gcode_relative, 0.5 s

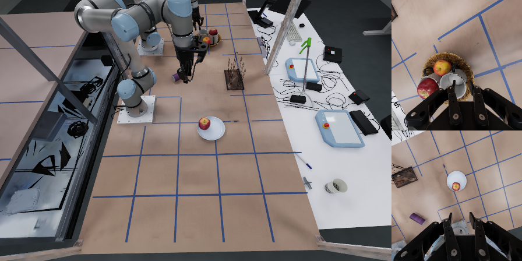R 395 -516 432, 0 0 -100, -34 -94 0, 48. L 456 439 133, 16 -9 -98, -90 40 -18, 39. Camera 444 -1136 993, -2 51 -86, 100 -1 -3

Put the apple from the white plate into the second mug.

T1 G91 G1 X0.0 Y0.0 Z0.0 A0.0 B0.0 C0.0 S47.9
T2 G91 G1 X-0.3 Y-138.3 Z-4.5 A-5.9 B0.0 C7.3 S88.2
